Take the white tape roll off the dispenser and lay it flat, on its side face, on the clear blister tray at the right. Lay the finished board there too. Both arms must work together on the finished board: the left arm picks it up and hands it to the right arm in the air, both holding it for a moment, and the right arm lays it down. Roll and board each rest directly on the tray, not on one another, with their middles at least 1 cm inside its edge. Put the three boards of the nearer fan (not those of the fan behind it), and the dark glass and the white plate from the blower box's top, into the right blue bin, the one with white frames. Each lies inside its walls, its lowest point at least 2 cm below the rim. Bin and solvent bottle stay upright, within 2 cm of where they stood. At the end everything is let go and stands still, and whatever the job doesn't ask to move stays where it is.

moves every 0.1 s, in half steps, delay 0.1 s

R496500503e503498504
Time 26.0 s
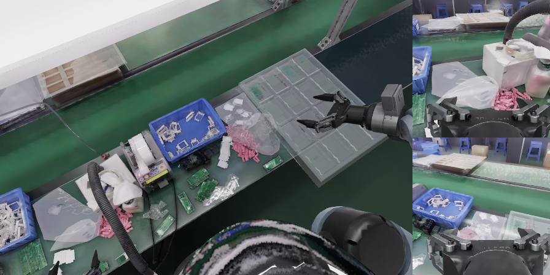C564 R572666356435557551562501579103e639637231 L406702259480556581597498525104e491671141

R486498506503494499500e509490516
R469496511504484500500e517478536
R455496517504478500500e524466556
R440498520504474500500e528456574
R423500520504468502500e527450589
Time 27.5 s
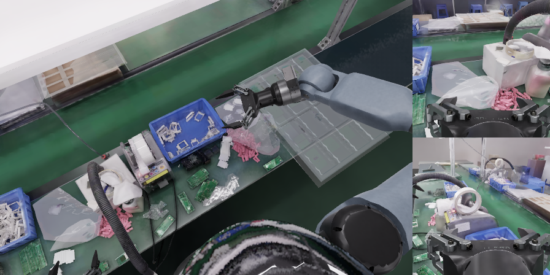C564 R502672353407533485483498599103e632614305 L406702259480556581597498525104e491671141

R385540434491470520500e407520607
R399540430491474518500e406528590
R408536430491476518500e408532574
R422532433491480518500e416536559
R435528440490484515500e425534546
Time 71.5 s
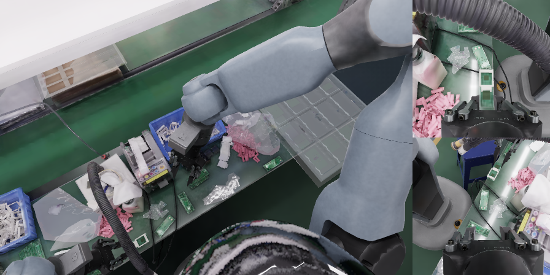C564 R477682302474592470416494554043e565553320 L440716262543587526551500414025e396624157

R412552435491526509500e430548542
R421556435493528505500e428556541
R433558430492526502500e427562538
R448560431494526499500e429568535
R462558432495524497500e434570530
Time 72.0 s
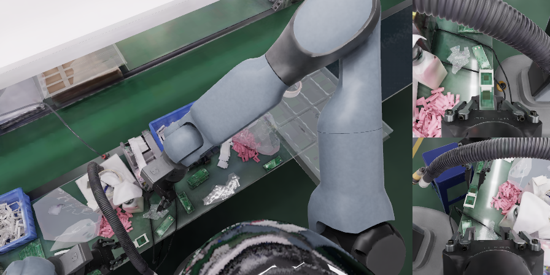C564 R456696287461588473434494575043e547566330 L440716262543587526551500414025e396624157

R475554432496520495500e439570524
R488548437498516492500e447566519
R495540441498512492500e454560514
R499530452498508495500e465552511
R501520464498506495500e476538507
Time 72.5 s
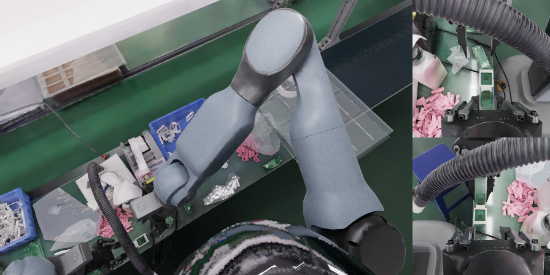C564 R452709273462590478447499585043e533582335 L440716262543587526551500414025e396624157

R501510478e485522503
R498502490e493510501
hold
hold
hold
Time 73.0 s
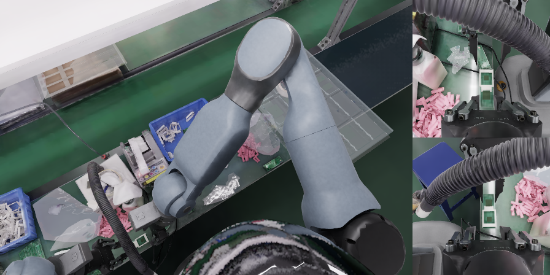C564 R452711269464591478449500586043e530587336 L440716262543587526551500414025e396624157

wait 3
R496504500
R492510498
R489510499
R491510500
R491508500
R492508498
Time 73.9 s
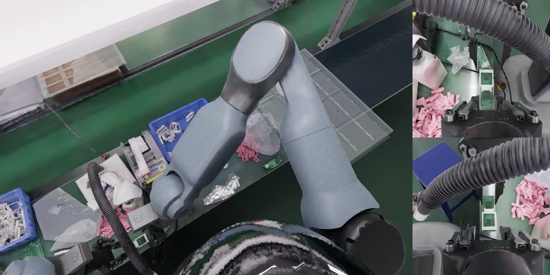C564 R451713268464590478449501586043e528588336 L440716262543587526551500414025e396624157

R491508500
R493508501e495518504
R493508501e497520505
R491508500
R490508502
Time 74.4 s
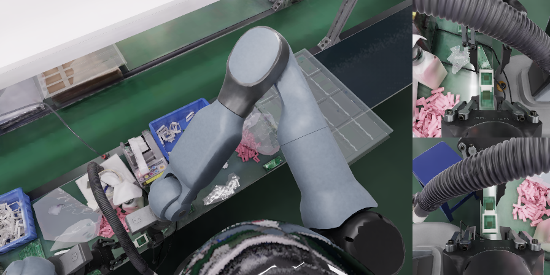C564 R450715267464591478449501586043e527591336 L440716262543587526551500414025e396624157

R491508500
R491508500
R491508500
R493504501502500501460
R496502503502500501460
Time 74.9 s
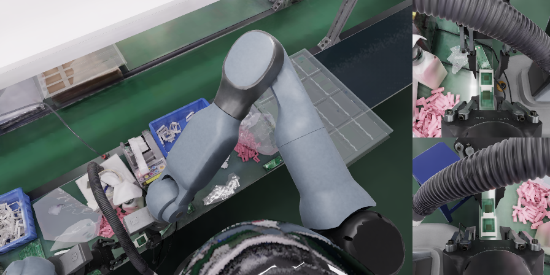C564 R448716267464591478449500586037e525593336 L440716262543587526551500414025e396624157

R499500502500500500470
R500500500500500500474
R500500500500500500474
R500500500500500500474
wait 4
L500500500500500500518
L500500500500500500518
L500500500500500500515
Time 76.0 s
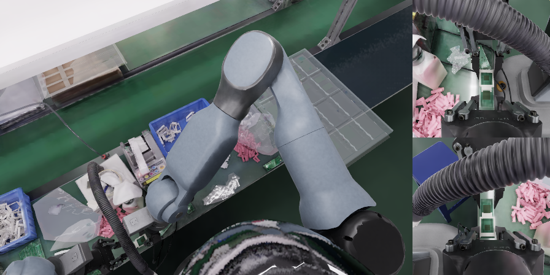C564 R447717267463591478449500586027e525593336 L441716262543587526551500414032e396624157

L501500498500500500505
hold
L502502496
hold
L488480493
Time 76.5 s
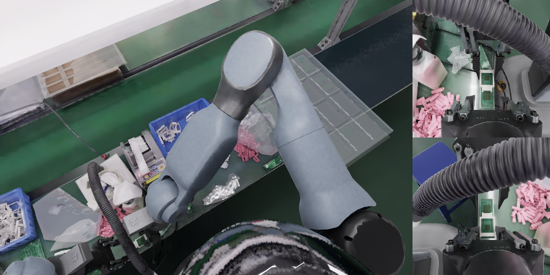C564 R447717267463591478449500586027e525593336 L441716262543587526551500414042e396624156

L475458487
L465444488499508502500
L458438498501514503500
L451444510501524507500
L453454516500532509500
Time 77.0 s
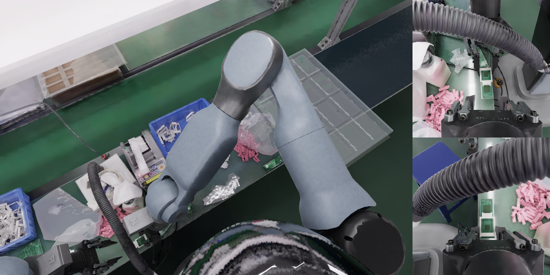C564 R447717267463591478449500586027e525593336 L434703260544587521543501410042e398624155

L450460517496536512500
L451462519497534510500
L451464519497534510500
L454464518497534510500
L455462521497534510500
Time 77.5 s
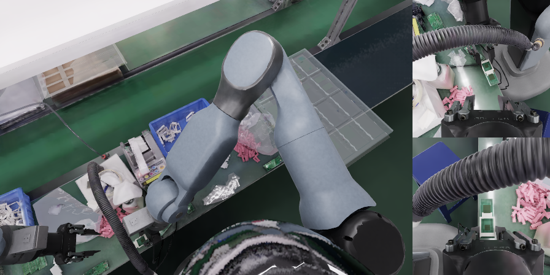C564 R447717267463591478449500586027e525593336 L423692264541591506510501401042e389597174

L455462521498534508500
L472478514499518506500
L489494508e502482513
Le503488504
hold
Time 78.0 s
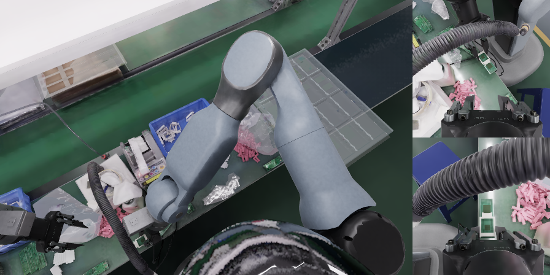C564 R447717267463591478449500586027e525593336 L416686267537593497493500400042e389586184

hold
hold
R513484509500504500490
R529468518500510500490
R547450534500516500490
R561440542500520500490
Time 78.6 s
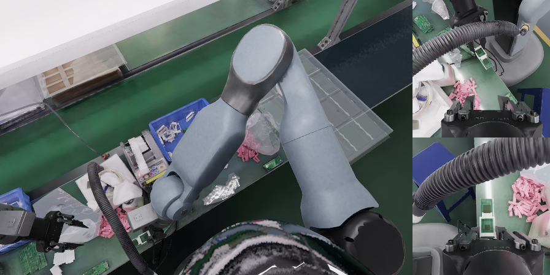C564 R452712270463591480454500589027e531589337 L416686267537593497493500400042e389586185

R565438548500522500490
R568442547500520500490e599430489
R569444553502520501490e603424478
R570444556502520501490
R569446553499522502490
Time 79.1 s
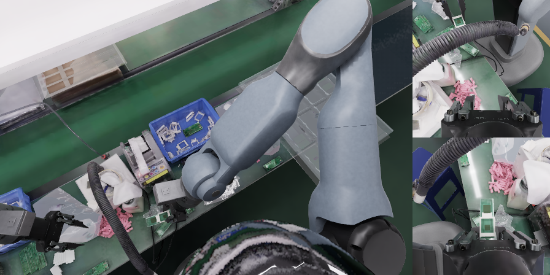C564 R469697284460591488471500596027e557575335 L416686267537593497493500400042e389586185

R567446552500522500490e622448454
R567446552500522500490e617444438
R566442558502522501490
R567444556500522500490
R564444555499522502490e624488417
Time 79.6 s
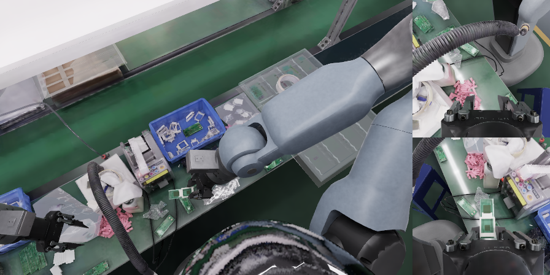C564 R487684298459591496491500600027e588565324 L416686267537593497493500400042e389586185

R535466532501514503490e565482442
R509488514
hold
hold
hold
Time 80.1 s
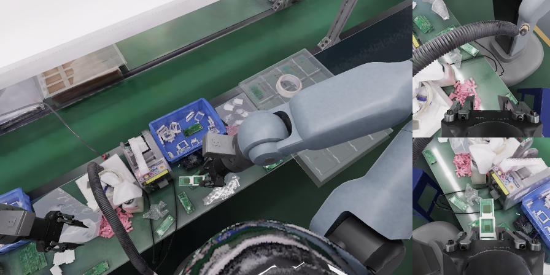C564 R493678303458591499499500600027e602564315 L416686267537593497493500400042e389586185

R497500510497504501490e502502501
R490504536495510502490e502506505
R482510576491522504490e498514512
R481520619487534507490e498520517
R494532656487542507490e498526521
R517548688488548505490e498530524
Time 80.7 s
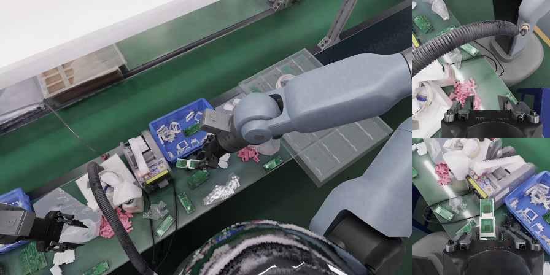C564 R490681320455589500516508598027e602567318 L416686267537593497493500400042e389586185

R546566711491552504490e497534526
R582582728495556502490e497536526
R623594729499554497490e497538526
R658596718501552494490e498538524
R684592698506546489490e500538521
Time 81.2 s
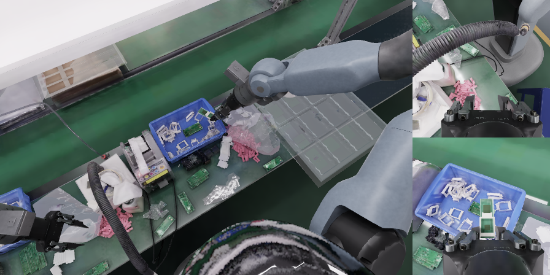C564 R509700372456589515557514581027e601575324 L416686267537593497493500400042e389586185

R693580674509540487490e501534519
R689564642509534487490e501530514
R669546608509526487490e501526512
R631530577508518489490e501520507
R578516544506510494490e500512504
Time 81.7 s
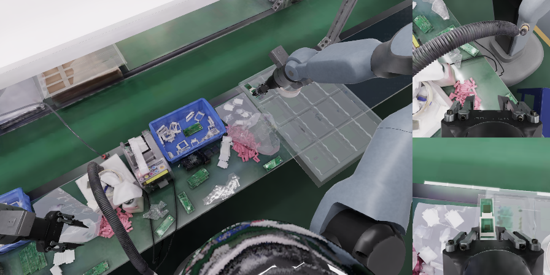C564 R553717408472591532579503561027e601582328 L416686267537593497493500400042e389586185

R533506520e501506503
R509502505
hold
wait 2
R502504501
R499508502
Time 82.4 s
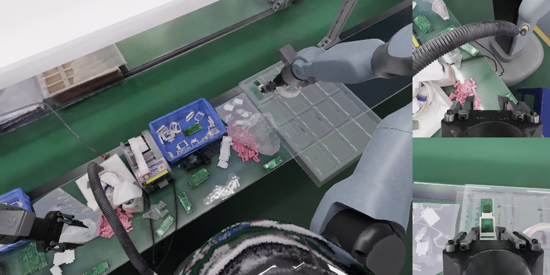C564 R560719412475591534581500558027e601584328 L416686267537593497493500400042e389586185

R499510502
R499508502
R499508502
R497508501
R497504501
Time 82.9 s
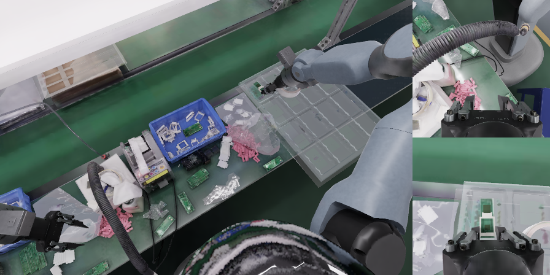C564 R560721412475591534581500559027e601585329 L416686267537593497493500400042e389586185

R498504504
R498504504
R499504502
R496504503
R496504503
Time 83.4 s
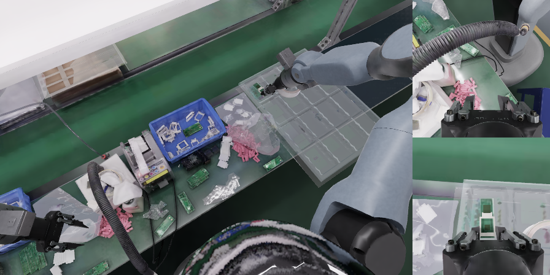C564 R560723412475591534581500558027e600586330 L416686267537593497493500400042e389586185

R499506502
R500500500
R500500500
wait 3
R500500500500500500514
R500500500500500500512
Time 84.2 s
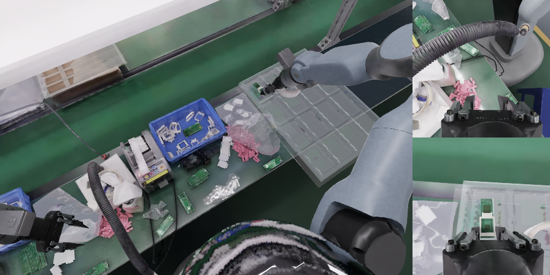C564 R560723412475590535581500558027e600586330 L416686267537593497493500400042e389586185

R500500500500500500510
hold
hold
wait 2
R504476493
R508452486
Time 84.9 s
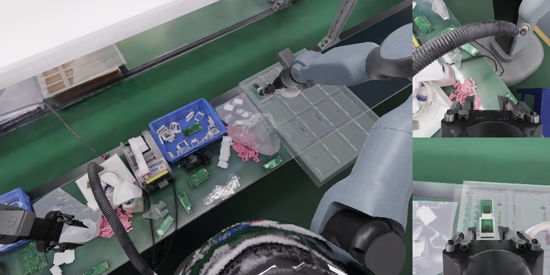C564 R560722412475590534581500558038e601585329 L416686267537593497493500400042e389586185

R509430482500500500525
R511422476500500500525
R510418478502500501539
R510420478501500503527
R506452485499500502516
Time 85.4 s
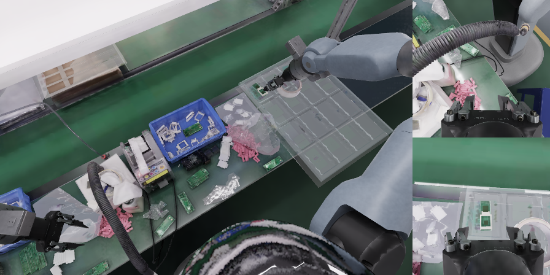C564 R563704407476591534581500558074e607576320 L416686267537593497493500400042e389586185

R498484495e497486494
R497500496
hold
hold
hold
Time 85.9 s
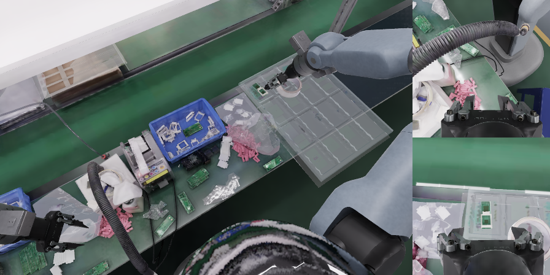C564 R563700406475591534581500558084e608572317 L416686267537593497493500400042e389585187

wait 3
L487504507500504500500e497496514
L461510531498514504500e493486555
L439520567497524505500e490484608
L442532596498532504500e492496646
L462544609500534500500e497518655
L486548602502532496500e503534635
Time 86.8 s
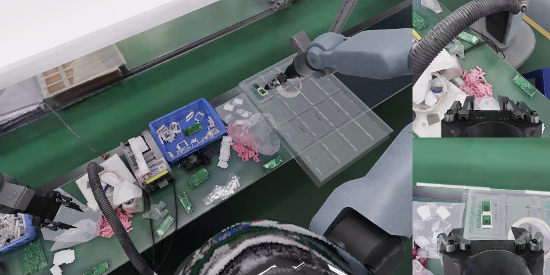C564 R563700406475591534581500558084e608572317 L408691282534593488471499404042e387584207

L499536570502520496500e505532589
L497518530501506498500e503516538
L494504508
L496500503
hold
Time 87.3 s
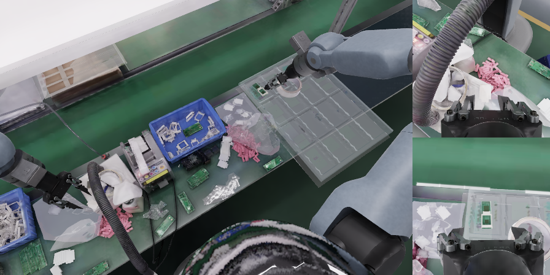C564 R563700406475591534581500558084e608572317 L407697293534593485459500409042e388588224

hold
L500504500
L504508497
L505510496
L506510497499502502500
L505510496
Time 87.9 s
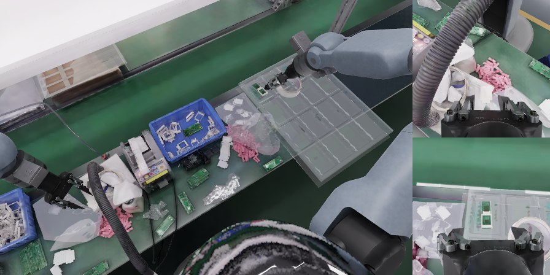C564 R563700406475591534581500558084e608572317 L408698293534593485459500409042e388588224

L506510497
L505512496
L505512496498502499500
L506512497e502496508
L506510497
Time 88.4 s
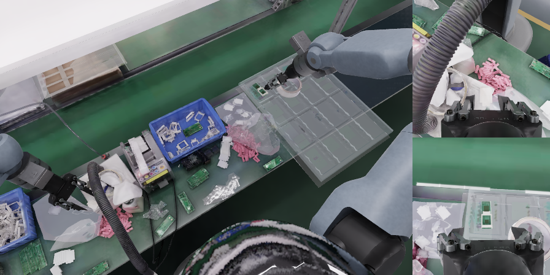C564 R563700406475591534581500558084e608572317 L410701292534593484458500409042e388589225

L502506496
L500506500
L498506499
L498508499
L498508499
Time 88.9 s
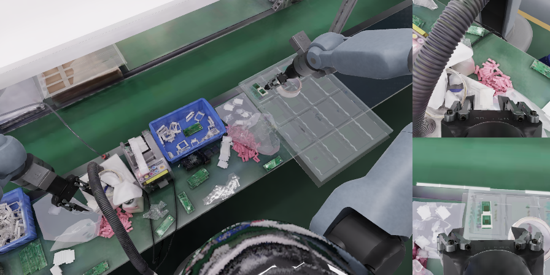C564 R563700406475591534581500558084e608572317 L410703292534593484458500409042e388589226

L498508499
L498506499
L500500500
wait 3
L500500500500500500460
L500500500500500500460
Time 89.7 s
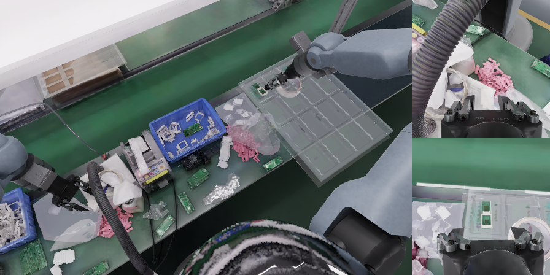C564 R563700406475591534581500558084e608572317 L410703292534593484458500409036e388589226

L498502499500500500471
L498500499500500500479
L498500499500500500479
L500500500500500500479
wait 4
L499476502
L497452501
L488428523503488499490
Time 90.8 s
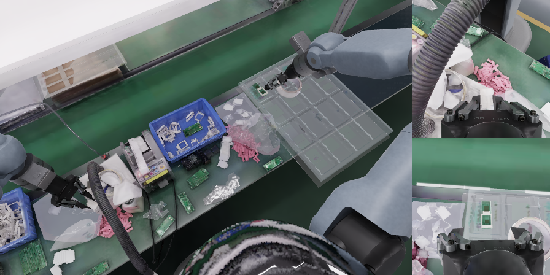C564 R563700406475591534581500558084e608572317 L410701292534593483458499409022e388588226

L481420540502478496490
L468424555503470499490
L463434564503464499490e516470517
L478438563502464496490e519468519
L487442559501464498490
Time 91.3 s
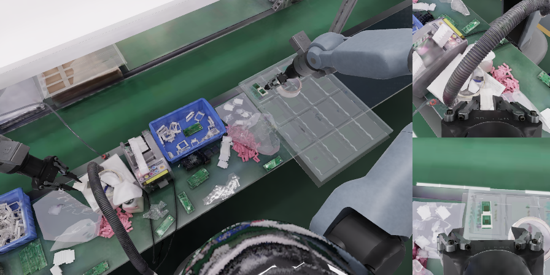C564 R563700406475591534581500558084e608572317 L405683303540591493480501402022e391582226

L510442558501464498490
L528440558501464498490
L549440558504464497490e525452504
L562442554502466496490e529448502
L564446546499466497490
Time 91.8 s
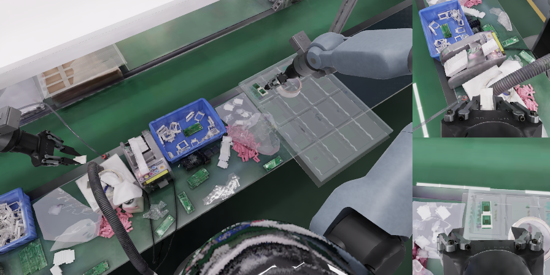C564 R563700406475591534581500558084e608572317 L411669318542590508515501401022e395574228

L565448548502466496490
L568446547502466496490
L570446547499466497490
L569446546501468498490
L568446547502468496490
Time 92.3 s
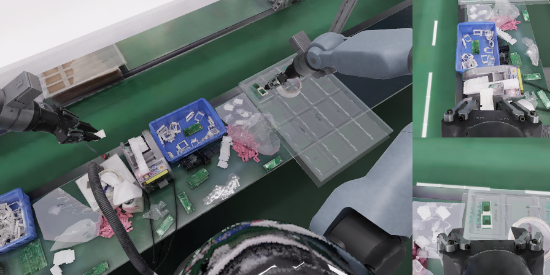C564 R563700406475591534581500558084e608572317 L427655331540589522548500412022e401565227

L540466526501482498490
L515490506
hold
hold
L503506506e500504504
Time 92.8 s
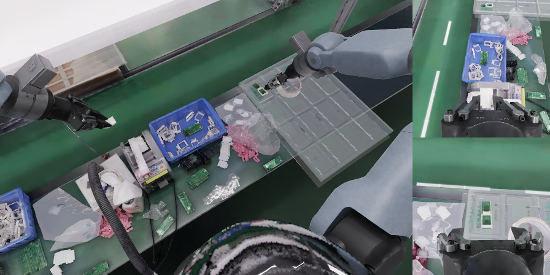C564 R563700406475591534581500558084e608572317 L434650335538589527557500418022e403563228

L513526527502498501490e497514523
L528556554504496500490e496530550
L545586572504494500490e496550571
L560610582505494498490e497570587
L580626588506494497490e499588595
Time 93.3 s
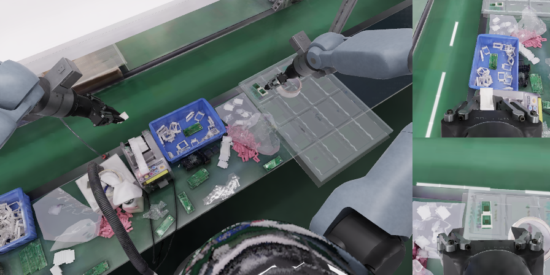C564 R563700406475591534581500558084e608572317 L440664348536588531560504420022e402571239

L593638584505490496490e504606598
L609644576504488493490e511620594
L616644562503486490490e516630584
L616638546503484490490e524632570
L613626531501484489490e528628554
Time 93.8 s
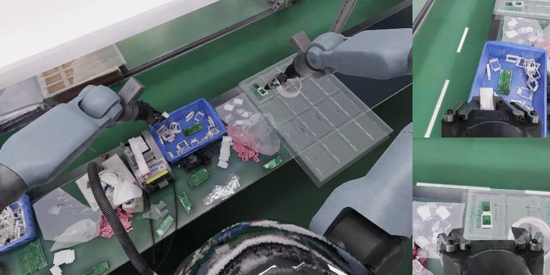C564 R563700406475591534581500558084e608572317 L465699368535584540569506428022e405598261

L604608517498486490490e530618541
L586586510498486492490e531600528
L563562504499488493490e523574517
L538536502498492495490e514544508
L515512501e505518503
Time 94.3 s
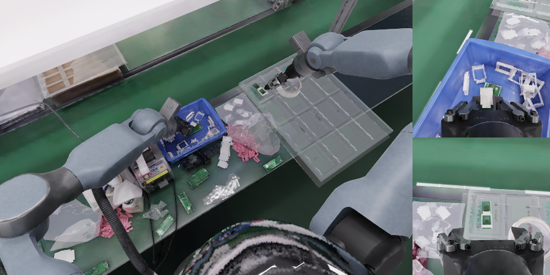C564 R563700406475591534581500558084e608572317 L487722371536582544577501436022e411623270

L503498504
L501498503
L499498502
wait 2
L499498502500500500514
L500500500500500500513
L500500500502500501510
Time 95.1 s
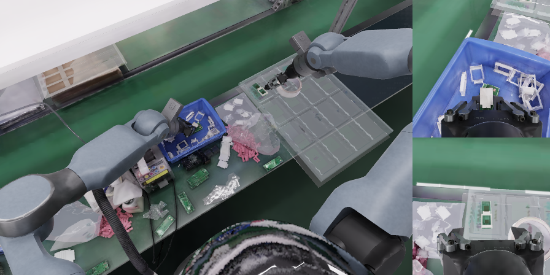C564 R563700406475591534581500558084e608572317 L488723372536582544578500437027e412625270

hold
hold
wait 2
L490480490
L478460482
L465430472e467422473
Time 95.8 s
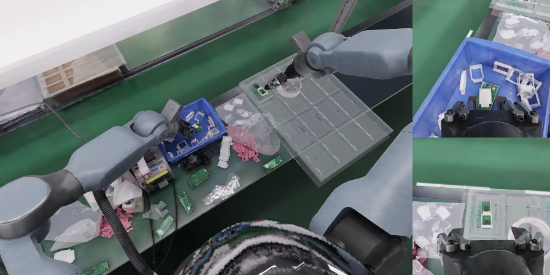C564 R563700406475591534581500558084e608572317 L486721370536582544578500437033e410623268

L462414461e463402467
L452406458
L452412454
L449420450497506501500e473408445
L445420450497508501500e484398446
